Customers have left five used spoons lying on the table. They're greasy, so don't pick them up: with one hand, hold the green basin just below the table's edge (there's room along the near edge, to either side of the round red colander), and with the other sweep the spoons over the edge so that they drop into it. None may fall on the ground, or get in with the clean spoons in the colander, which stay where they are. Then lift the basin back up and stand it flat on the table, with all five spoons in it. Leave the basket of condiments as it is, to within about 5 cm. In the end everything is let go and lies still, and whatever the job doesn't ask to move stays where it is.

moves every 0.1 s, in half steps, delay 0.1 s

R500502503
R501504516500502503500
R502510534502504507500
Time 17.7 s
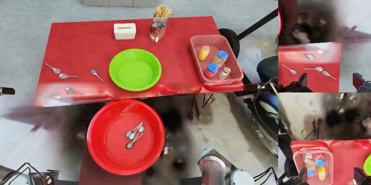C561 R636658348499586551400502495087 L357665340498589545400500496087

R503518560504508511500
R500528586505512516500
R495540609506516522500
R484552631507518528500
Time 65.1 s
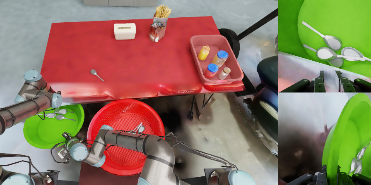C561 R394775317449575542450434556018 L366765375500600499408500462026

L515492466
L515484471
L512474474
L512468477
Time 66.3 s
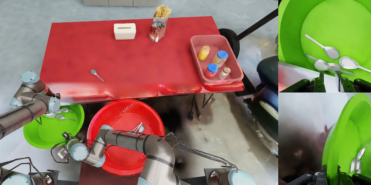C561 R394775317449575542450434556018 L369756367500600499408500462026

hold
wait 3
L504500508
L513496530502506501500
L529492562502514501500
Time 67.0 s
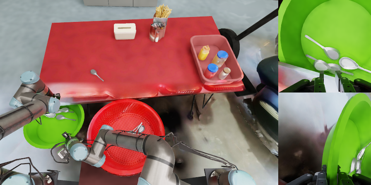C561 R394775317449575542450434556018 L369756367500600499408500462026

L547486601502526501500
L568480639503538500500
L587478674501548498500
L608478699501558498500
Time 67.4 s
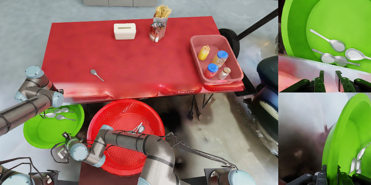C561 R394775317449575542450434556018 L374754377500600500405500470026

L624480717503566500500
L641484727502572501500
L613490676502556501500
L621496674502558501500
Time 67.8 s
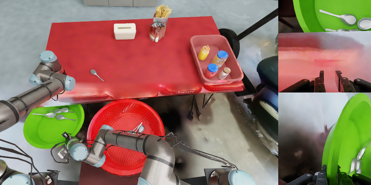C561 R394775317449575542450434556018 L388752402500600501400500496026

L627502671502562501500
L642506677502568501500
L653512676502572501500
L656518665503572500500
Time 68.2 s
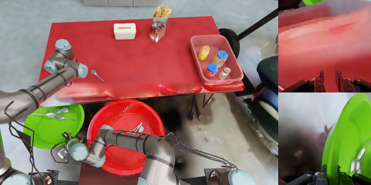C561 R394775317449575542450434556018 L403751423500600502402500521026

L649522648503568500500
L636526625503562500500
L620526600502554501500
L598524576500544500500
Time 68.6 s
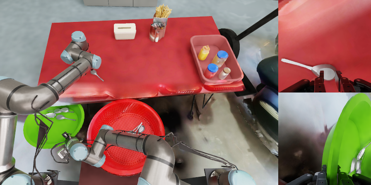C561 R394775317449575542450434556018 L421753442501600503412499548026

L570518553500532500500
L545514534500520500500
L526508519500512500500
L513506510500506500500
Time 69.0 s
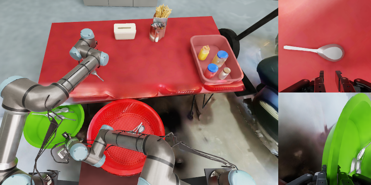C561 R394775317449575542450434556018 L430755449501600503420499560026

L506504505
L503504502
hold
hold
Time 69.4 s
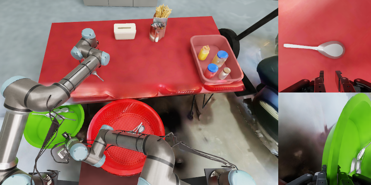C561 R394775317449575542450434556018 L431756450501600503421499562026

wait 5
L500510497
L498522496499500502500
L498534493
L496542489496502502500
L494546488
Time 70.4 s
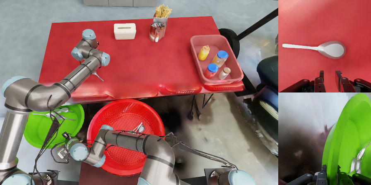C561 R394775317449575542450434556018 L431759450501600502421499562026

L492546487
L486536479
L481526473
L474516468
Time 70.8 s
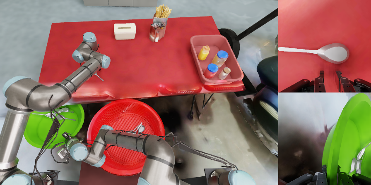C561 R394775317449575542450434556018 L431763448500600501422499562026

L471504465
L469500464498500499500
L468498463
L468498463
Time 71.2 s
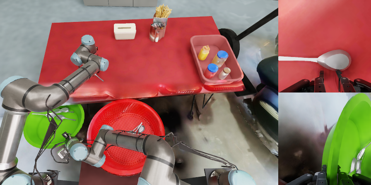C561 R394775317449575542450434556018 L428765444500600501422500563026

L466496462
L468496463
L466496462
L466496462
